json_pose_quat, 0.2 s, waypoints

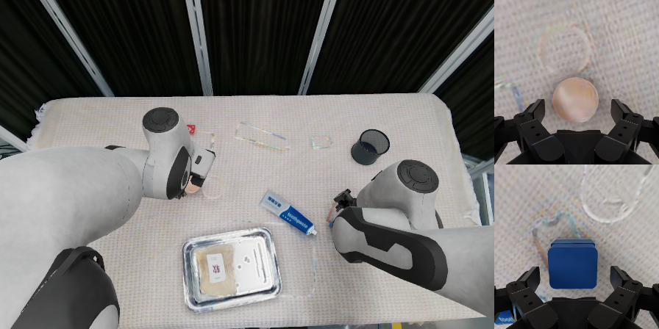R 425 -282 66, 0 1 -100, -73 -68 0, 85. L 530 178 47, 0 0 -100, -95 31 0, 80. Camera 225 2 857, 41 1 -91, 4 -100 1
{"right": {"position": [0.425, -0.282, 0.066], "rotation": [0.004, -0.917, 0.400, 0.004], "gripper": 0.085}, "left": {"position": [0.530, 0.178, 0.047], "rotation": [0.000, -0.589, 0.808, 0.002], "gripper": 0.080}}

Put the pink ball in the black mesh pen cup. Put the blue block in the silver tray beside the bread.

{"right": {"position": [0.426, -0.282, 0.049], "rotation": [0.003, -0.917, 0.400, 0.002]}, "left": {"position": [0.533, 0.177, 0.038], "rotation": [0.000, -0.589, 0.808, -0.001]}}
